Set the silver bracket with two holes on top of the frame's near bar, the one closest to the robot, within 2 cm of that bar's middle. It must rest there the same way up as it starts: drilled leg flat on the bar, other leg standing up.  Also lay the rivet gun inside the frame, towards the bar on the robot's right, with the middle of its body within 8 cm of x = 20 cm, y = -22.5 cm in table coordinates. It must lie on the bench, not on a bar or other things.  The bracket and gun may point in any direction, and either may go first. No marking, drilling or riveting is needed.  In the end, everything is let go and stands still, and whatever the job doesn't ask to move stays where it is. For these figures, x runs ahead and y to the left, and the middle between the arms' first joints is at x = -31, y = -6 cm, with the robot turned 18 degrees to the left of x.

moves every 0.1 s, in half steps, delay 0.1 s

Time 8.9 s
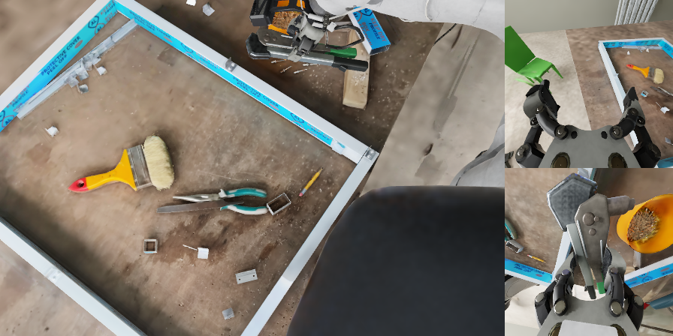C571 R511705386468595503522504597049e604634356 L406673216433528569571495571121e515698173

R382520412502500487490e386478534
R398518414504498489490e388480524
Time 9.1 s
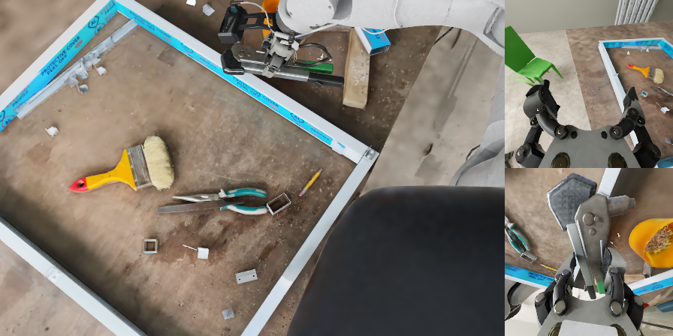C571 R499707378472596504525503597049e593632359 L406673216433528569571495571121e515698173

R416518417505500488490e397482513
R435520424506500489490e407484507
